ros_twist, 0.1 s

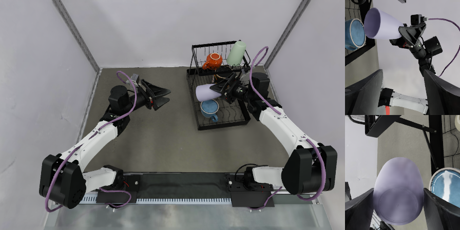R 370 -157 229, 72 59 -36, 4 -55 -83, 61. L 308 69 289, 59 -80 -9, -4 -13 99, 56. Camera -111 21 859, 49 3 -87, 0 -100 -3

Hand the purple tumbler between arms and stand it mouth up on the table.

right_twist: {linear: {x: -0.065, y: 0.087, z: 0.019}, angular: {x: 0.52, y: 0.05, z: 0.28}}
right_gripper: {position: 0.047}
left_twist: {linear: {x: 0.010, y: -0.033, z: 0.003}, angular: {x: -0.15, y: 0.15, z: -0.02}}
left_gripper: {position: 0.054}
